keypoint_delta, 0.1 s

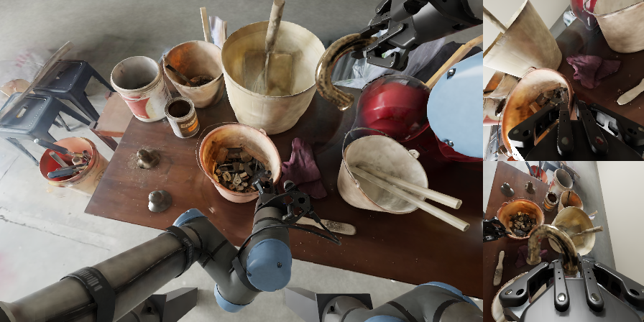R 224 281 374, -29 81 51, 13 -50 86, 30. L 92 621 220, 15 67 73, 66 48 -58, 14. Camera 790, 0 90 43, 100 0 0

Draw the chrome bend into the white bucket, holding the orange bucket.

R501500501503486525496516474 L500500500491493508509507492
